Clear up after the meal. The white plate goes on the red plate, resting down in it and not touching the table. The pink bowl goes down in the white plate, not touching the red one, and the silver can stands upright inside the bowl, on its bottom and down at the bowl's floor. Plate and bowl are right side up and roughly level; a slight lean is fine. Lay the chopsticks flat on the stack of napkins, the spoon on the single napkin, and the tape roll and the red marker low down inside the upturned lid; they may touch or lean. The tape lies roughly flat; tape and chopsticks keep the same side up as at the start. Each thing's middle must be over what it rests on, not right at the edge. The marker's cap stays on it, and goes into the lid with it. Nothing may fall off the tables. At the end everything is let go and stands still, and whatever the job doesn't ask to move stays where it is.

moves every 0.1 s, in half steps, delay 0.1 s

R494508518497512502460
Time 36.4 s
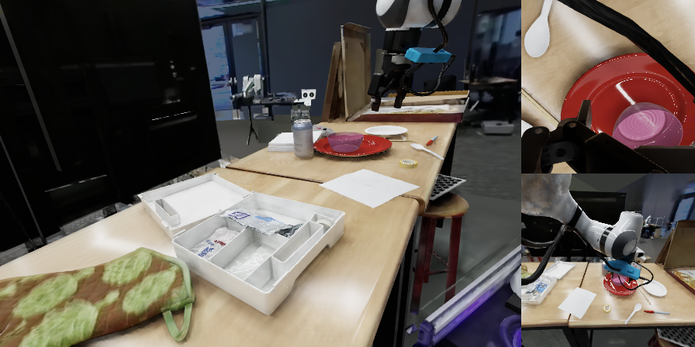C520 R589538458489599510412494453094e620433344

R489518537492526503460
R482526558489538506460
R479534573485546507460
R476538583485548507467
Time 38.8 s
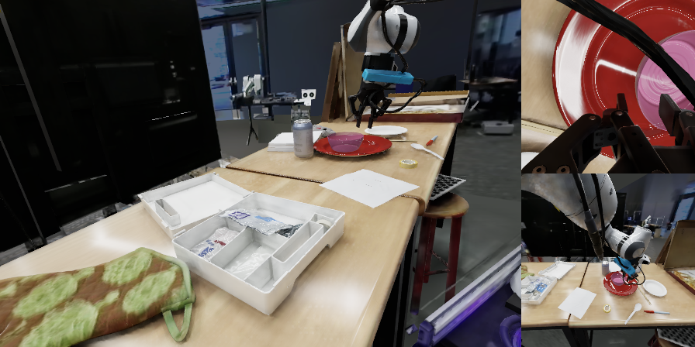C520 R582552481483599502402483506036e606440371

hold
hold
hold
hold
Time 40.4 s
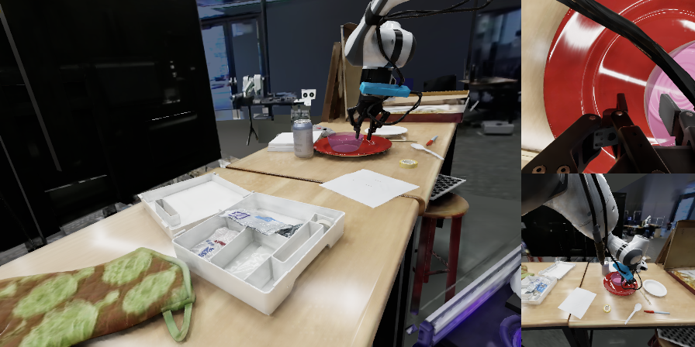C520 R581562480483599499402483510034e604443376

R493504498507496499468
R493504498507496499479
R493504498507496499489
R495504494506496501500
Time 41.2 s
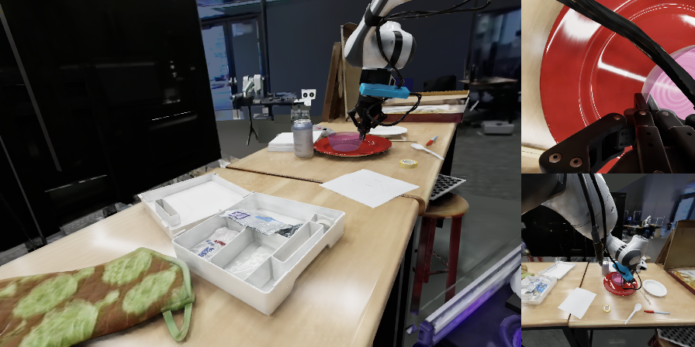C520 R580562481483599502402483508004e604443375

R498502491
R498504491
R499482493
R501462494
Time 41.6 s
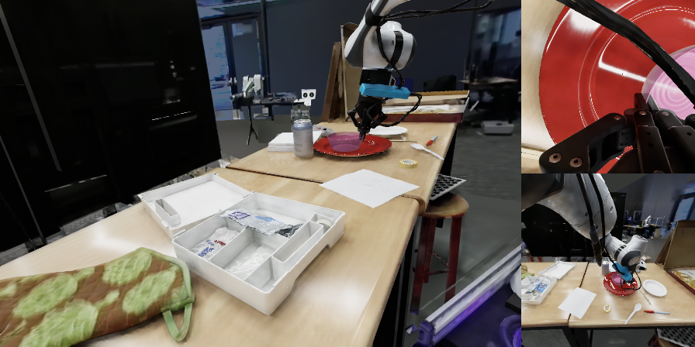C520 R580562480483598502402483507004e604442375

R500440497
R503420500
R507428502
R511444507
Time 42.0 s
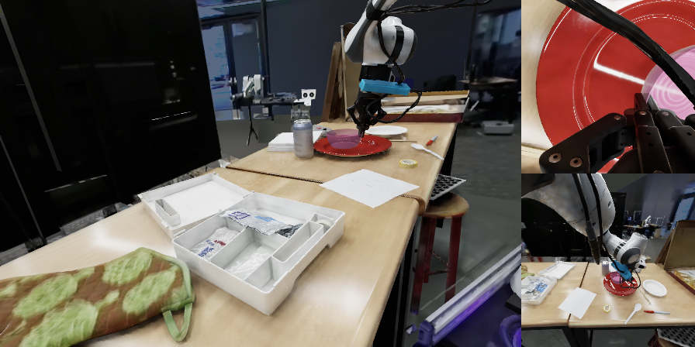C520 R579558479481598502402481506004e605441373

R513462507
R515476509496504495496
R516480510496504495496
R516480510498504494496
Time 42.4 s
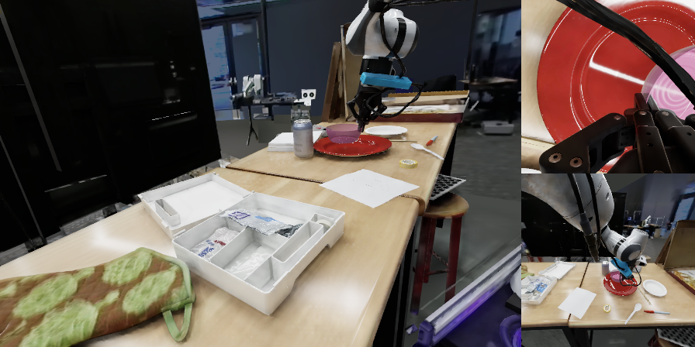C520 R578554478481598502402481505004e606440370

R513480513499504496496
R509484511
R503490508
R501496504
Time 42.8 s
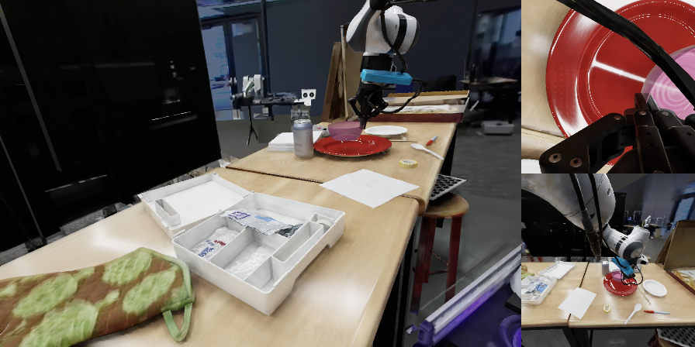C520 R580552479483598501402482507004e606440370

R500502500
R499504498
R499504498
R499504498
R499504498
R499504498
R499504498
R499504498
R499504498
R500504500
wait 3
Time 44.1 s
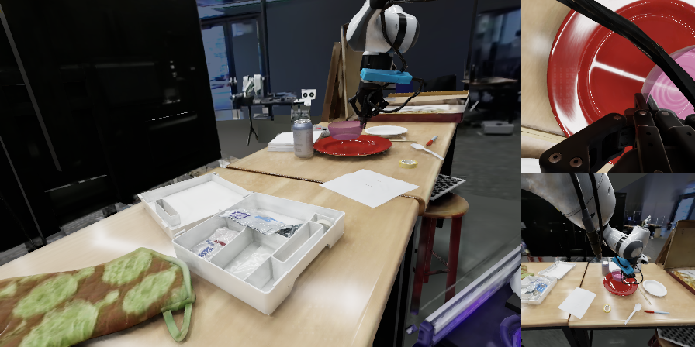C520 R580552479483599501402483507004e606440371

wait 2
R523500520
R546500538500502500496
R568500556500504500496
R580500569
R583500572498502501496
R556500558
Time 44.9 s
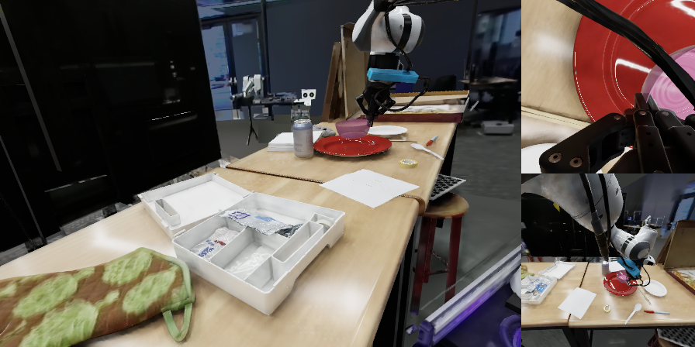C520 R590552485485599502402484510004e607441374

R550500557
R552498559
R561498567499498506496
R549498555499498506496
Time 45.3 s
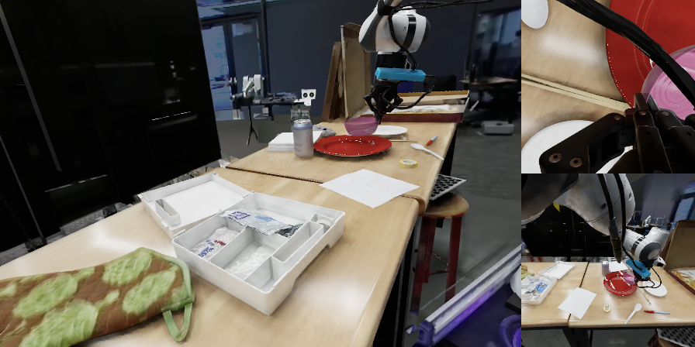C520 R599552492485599503402485512004e607444379

R553500557499498506496
R555500559498498507496
R564498567498500507496
R551498554499498506496
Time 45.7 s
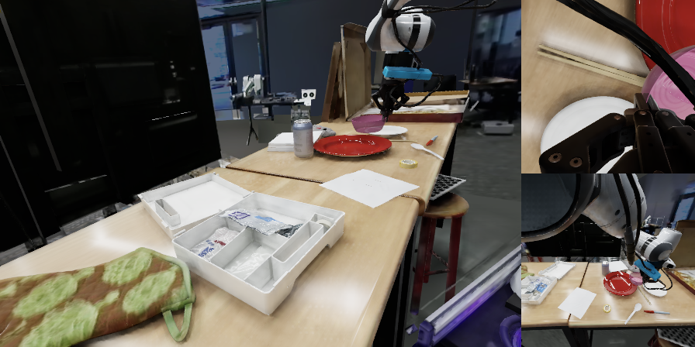C520 R608552499485599503402485513004e608448385

R553500557499498506496
R556500560
R564500567499498506496
R549500555499498506496
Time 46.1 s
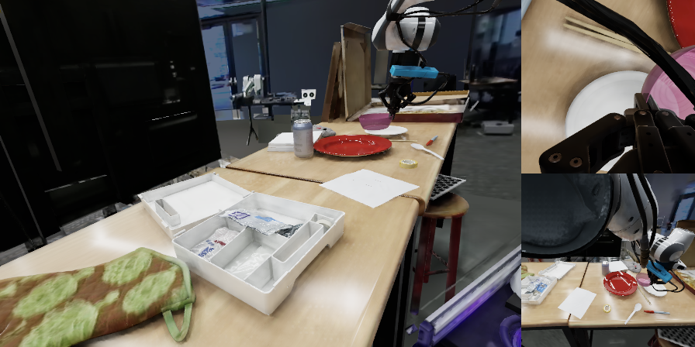C520 R617552506485599503402485515004e610452391

R552508559499498506496
R548512557499498506496
R549514558499498506496
R547516552499498506496
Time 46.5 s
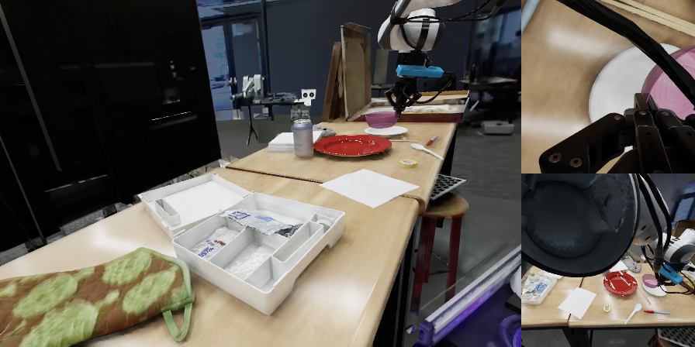C520 R625553513486599503402486517004e612458397

R532512541501496507496
R516518530501496507496
R505522522501496507496
R500524516501494507496
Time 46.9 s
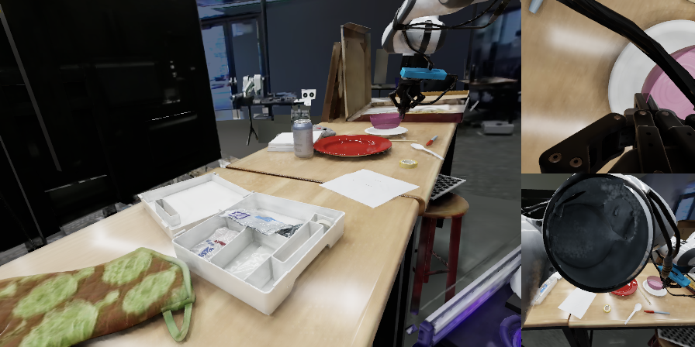C520 R631555517486599503403486518004e614463401

R497522512501494507496
R500520513501496507496
R500518513501496507496
R503518513503496508496
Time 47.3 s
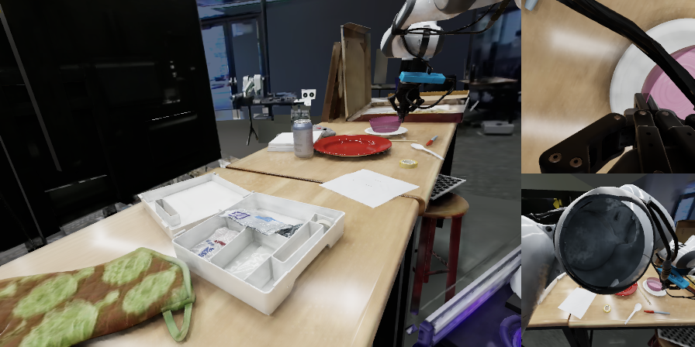C520 R631559518486599502403486518004e614465403

R503518513503496508496
R501514514503496508496
R501508514503496508496
R500504516505496506496
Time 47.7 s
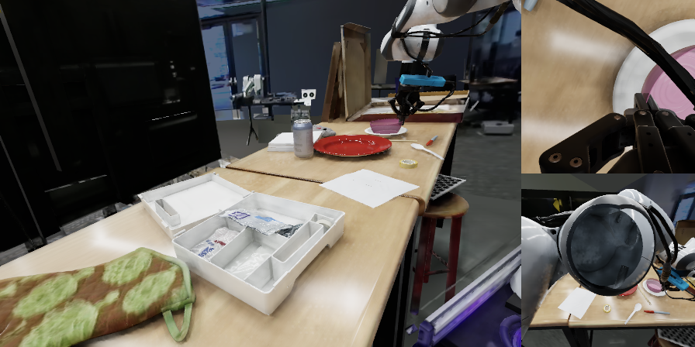C520 R631561518486599501403486518004e615466404

R500504516505496506496
R500504516505496506496
R500504516505496506496
R500504513505498506496
R500502510
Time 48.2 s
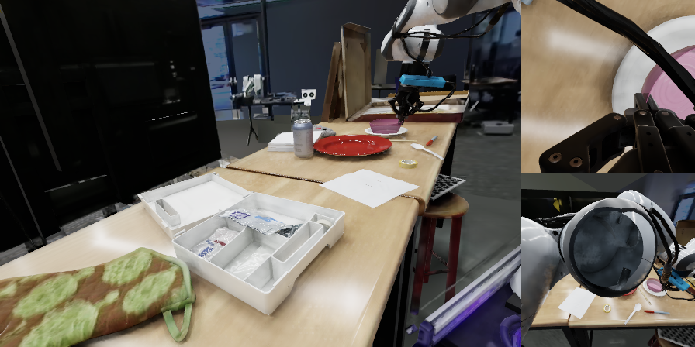C520 R631561519484599502403484516004e615467404

R499500506
hold
hold
hold
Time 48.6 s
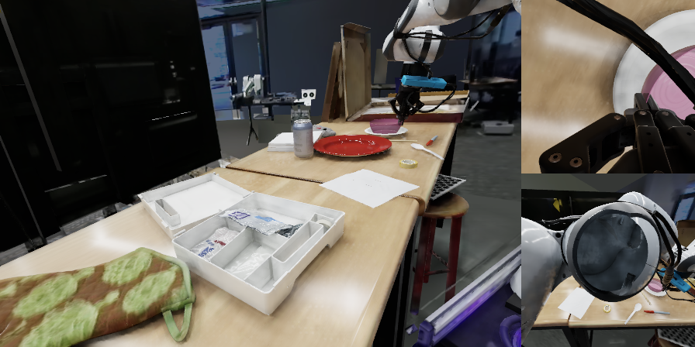C520 R632562520483598503403483516004e616468404

hold
hold
hold
R500500497499500498520
R500500497499500498520
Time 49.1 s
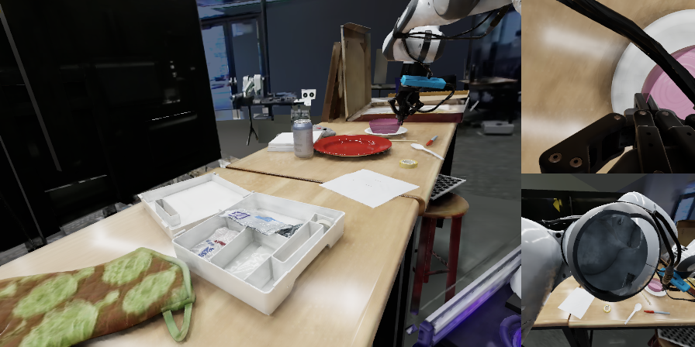C520 R631562520483598503403482516005e616468404

R500500497499500498518
R500500497499500498508
hold
hold
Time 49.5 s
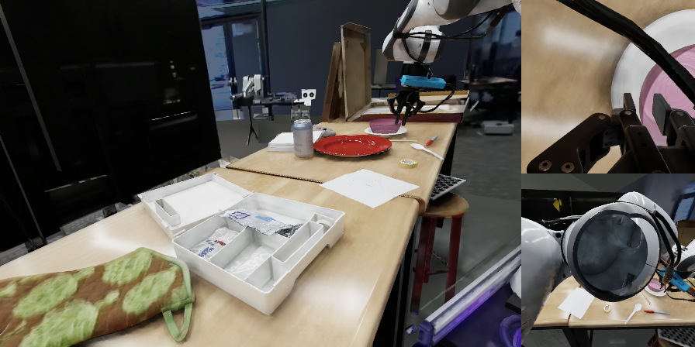C520 R631561520483598503403483516024e616468404

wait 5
R506478495
R510458497
R515450493500500513500
R517450489502500524500
R523470487504500540500
R526488487506500549500
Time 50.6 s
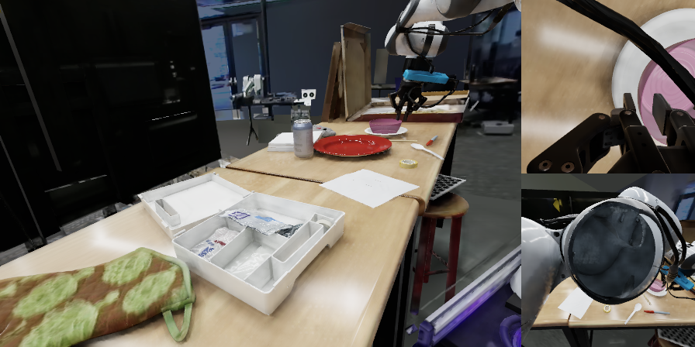C520 R633557520479598504404479516024e618467404

R527504489507498553500
R524512491510498554500
R519516498510498551500
R512516503511498545500
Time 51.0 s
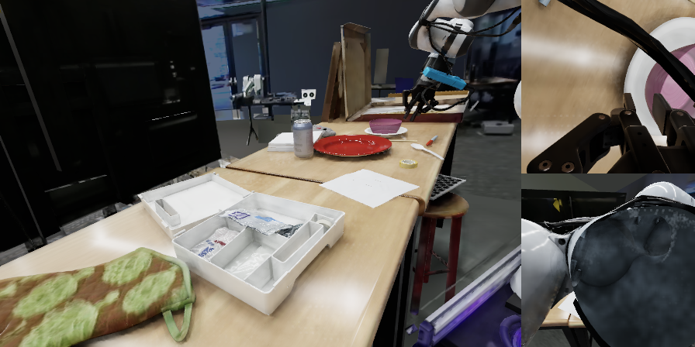C520 R638557517457590506411457516024e627468404

R508512507508496539500
R500504510507496528500
R499502511508498527500
R500500513508498527500
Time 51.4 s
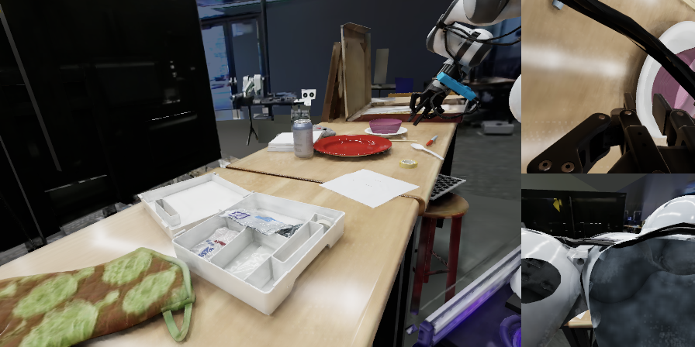C520 R641560516443582508420442515024e634472405

R505500509508498529500
R511502507508498529500
R511500507509498524500
R507496509507498518500
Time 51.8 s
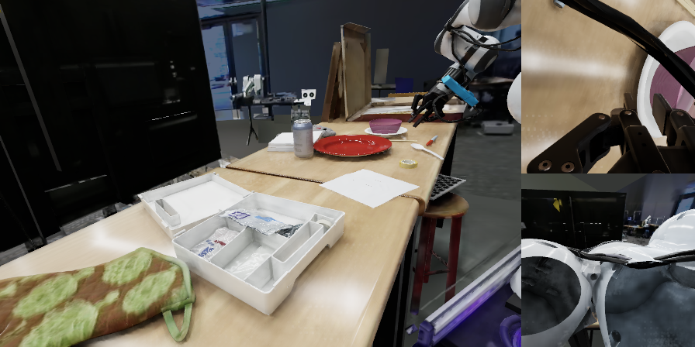C520 R642562516434574509427433514024e637476406

R500492510506498511500
R496488511505498509500
R495488509506498508500
R496490508506500508500
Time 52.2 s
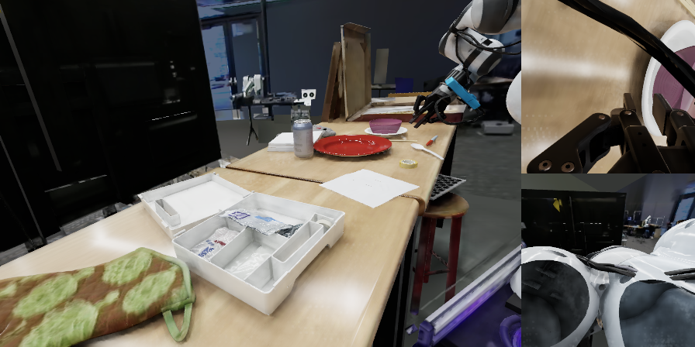C520 R642562516432573510428432513024e639477406

R499494506505500506500
R502496503
hold
hold
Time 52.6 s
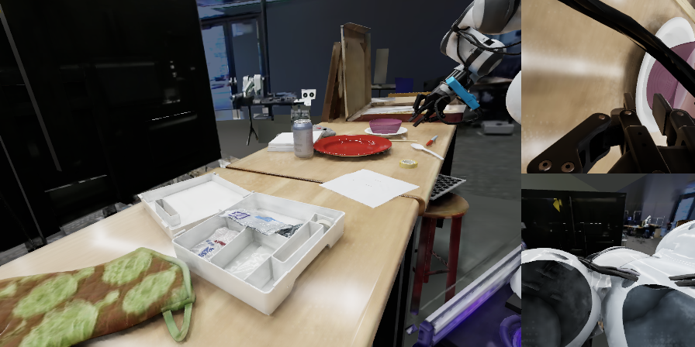C520 R642561517430571511430429511024e640478406

hold
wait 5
R486514501
R473528504
R464538506
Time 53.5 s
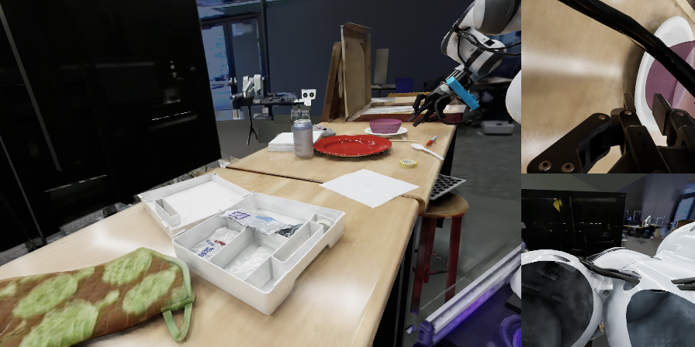C520 R641561517430570511431429511024e640478406

R459546507
R468540508
R478530505
R487520503
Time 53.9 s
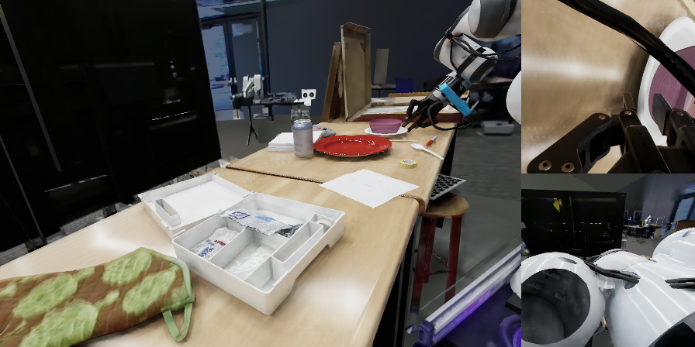C520 R636566518429570510431428511024e639480408

R491514502
R496510501502504496476
R496510501500504497476
R497510500500504497480
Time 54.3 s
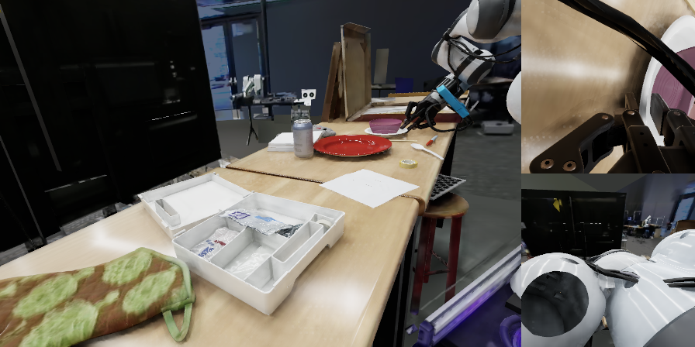C520 R635567518429570510431428511014e638480408

R497510500500502497491
R497510500500502497492
R497510500500502497492
R497510500
R497510500
R499510498
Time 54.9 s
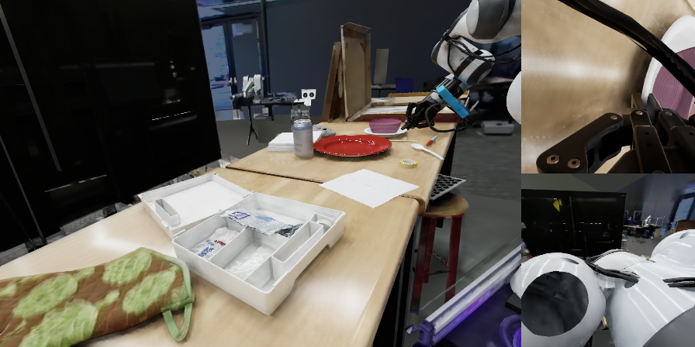C520 R634567519429569510431428511008e638480408

R499508498
R499508496
R498494497502502509492
R498480497504502525492
R498458497505502532492
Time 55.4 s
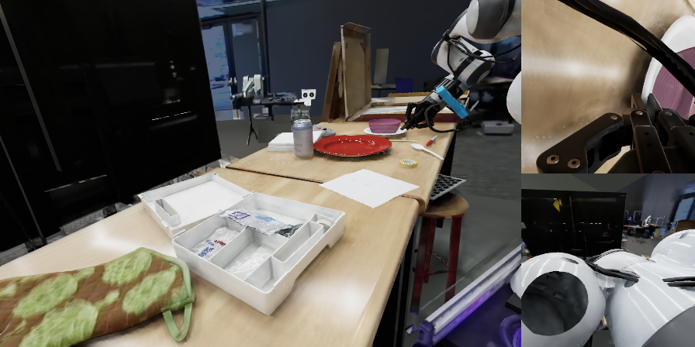C520 R634567519428568511433427511008e639480408

R503438495507500538492
R508414494505498529493
R509396495503496520493
R506412498503496510494
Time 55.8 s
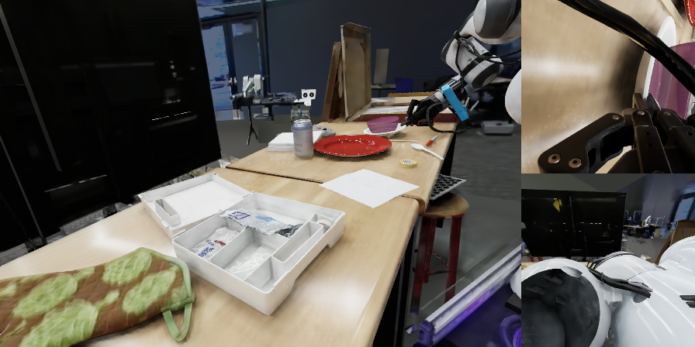C520 R634562519420558514443418511006e642481407

R500432497501496507495
R498452494498496507495
R498466491497498505495
R501472492495498507495
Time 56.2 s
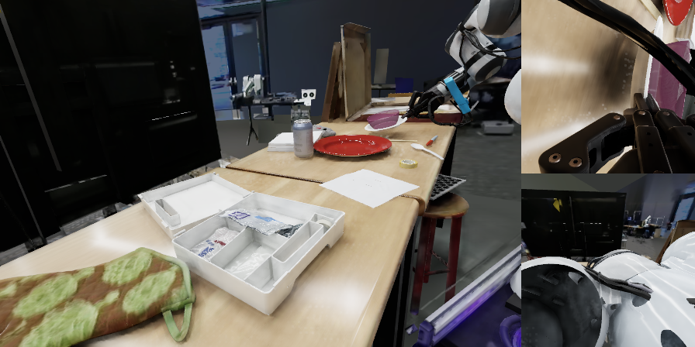C520 R634556519419556515444417508005e643480406

R504474492495498507495
R505474493495500504495
R506482498
R503490498
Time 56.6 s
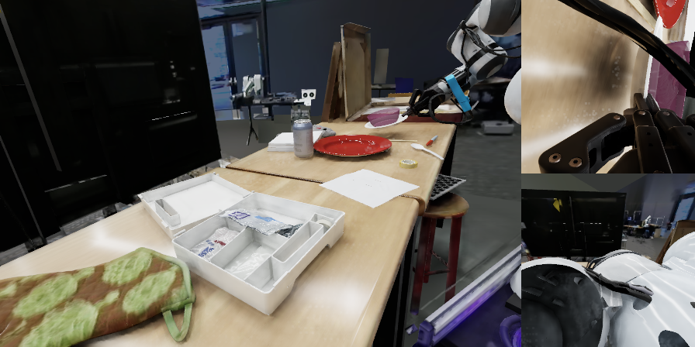C520 R634553519417555513446416509005e643480406

R499496498
hold
hold
hold
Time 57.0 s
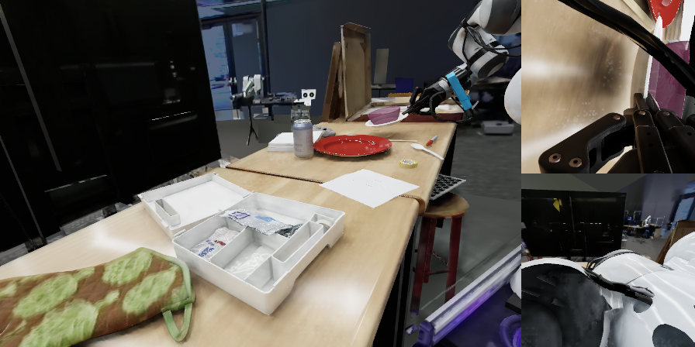C520 R634552519417554513447416509005e644479406

R500504497
R500504497
R500504497
R500504497
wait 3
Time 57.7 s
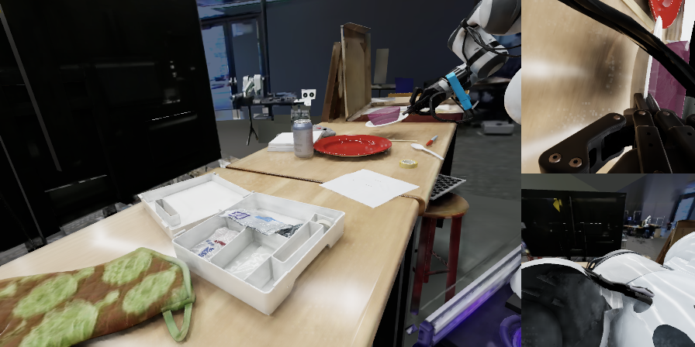C520 R634552518417555513446416509004e643479406

hold
R475500484500488500495
R448500467500478500495
R449500471501478502495
R437500466503474500495
R431498458504470499495
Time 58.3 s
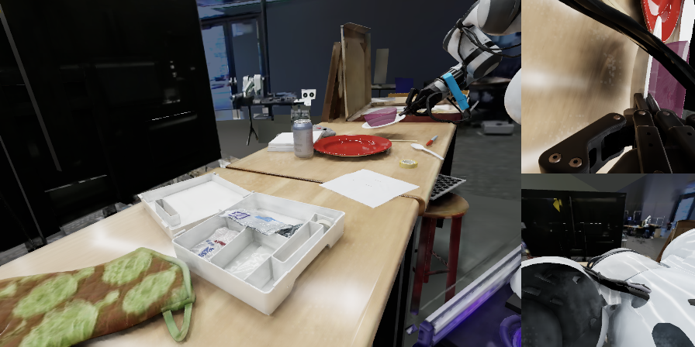C520 R628552515416555506446416507004e642479406

R422498447506464501495
R442498459506472501495
R441498458506472501495
R440498453504470502495
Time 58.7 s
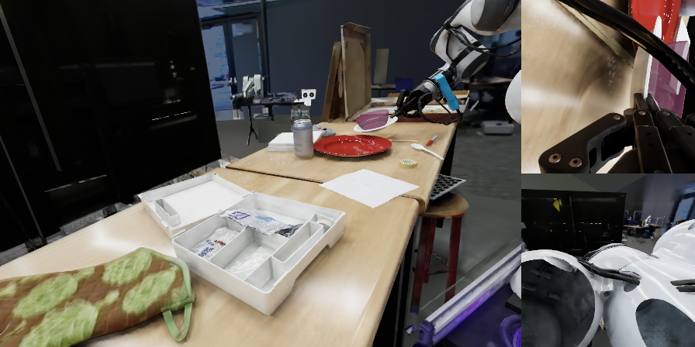C520 R618552510417555494445416499004e639478407

R429498446504464502495
R446498461504474502495
R442498459506472501495
R438498455506470501495
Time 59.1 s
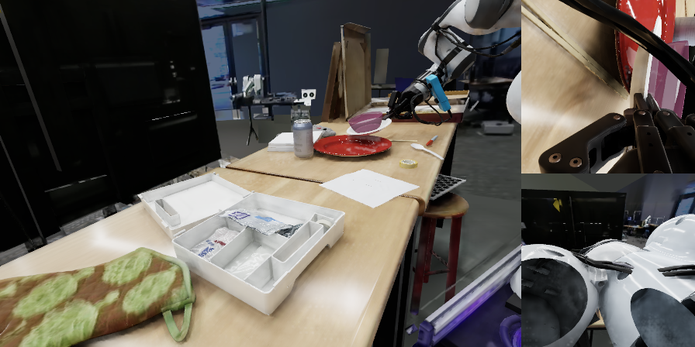C520 R608552504418555482446416492004e635477407

R429498446504464502495
R446498461504472502495
R443498461505472503495
R441498458505470503495
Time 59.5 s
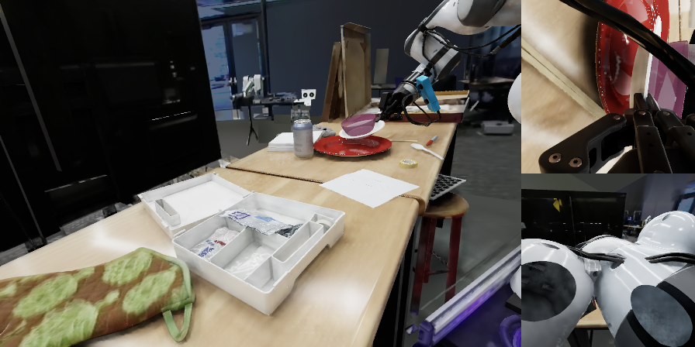C520 R598552498422555471448416484004e631476408

R435498450505466503495
R449498461504474502495
R459516471504480502495
R475530479505484503495
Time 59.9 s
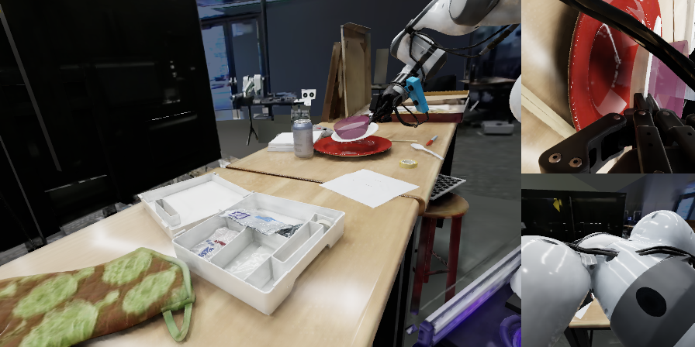C520 R589552492426555460450416477004e627475408

R485540481505488503495
R491534489505492503495
R496536498509494495495
R498538507514496489495
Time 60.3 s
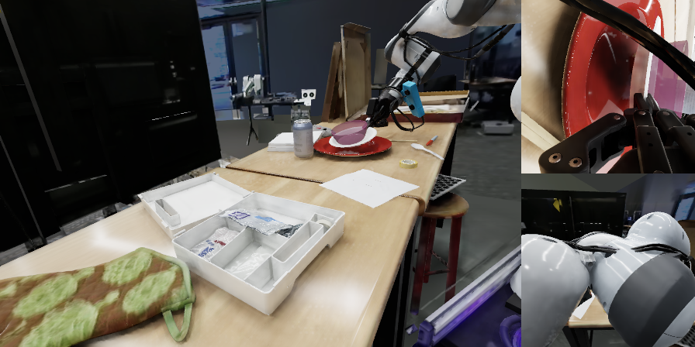C520 R586556488428554456452416475004e626475408

R499538508516498485495
R498528507516498488495
R501528504516498485495
R505534503516498485495
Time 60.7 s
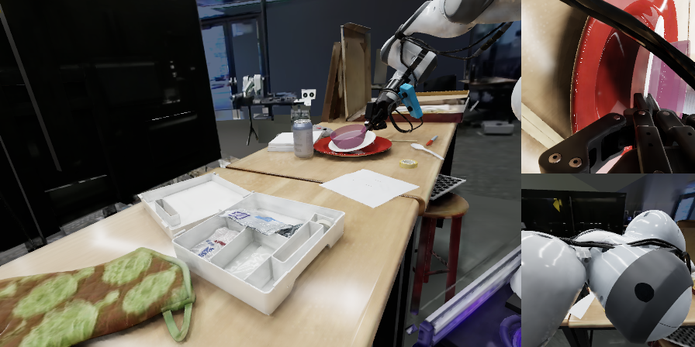C520 R585558489432560458447420472005e624473407

R507544505516498482495
R507550505516498482495
R505548503514498486495
R504542502511498488495
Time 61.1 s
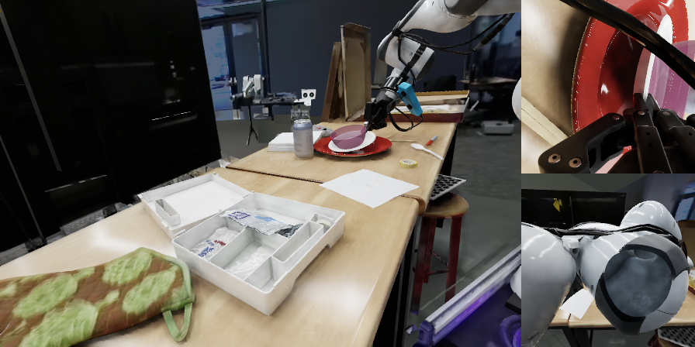C520 R585559489435565461443424469006e622470406

R504536502509496493494
R507534502508496494494
R507534502508496494494
R507534502506496495494
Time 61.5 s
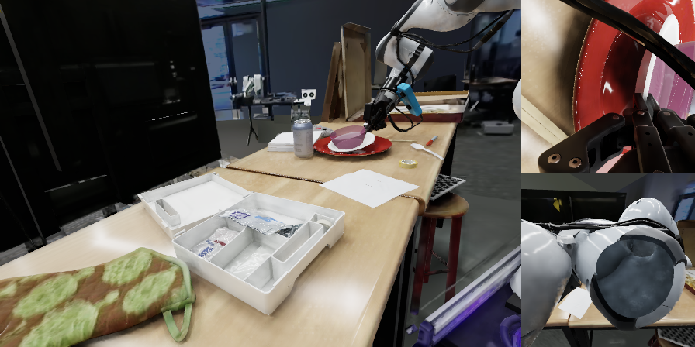C520 R585560489436567462441426468006e622469405

R507534502506496495494
R507534502506496495494
R507534502506496495514
R507534502506496495512
R505532503506496495511
R502518506
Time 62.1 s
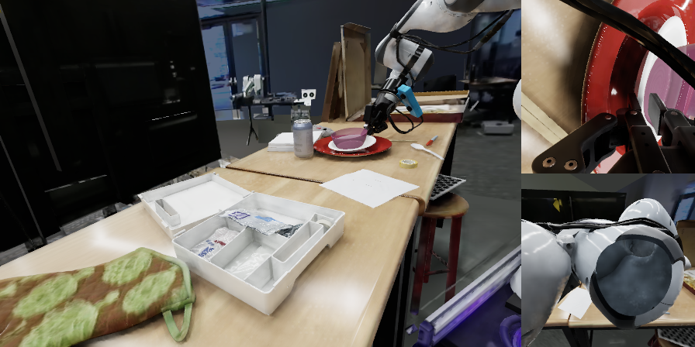C520 R586563488438568462440427466017e621469405

R500504510
R500498510
R502494509
R501494507
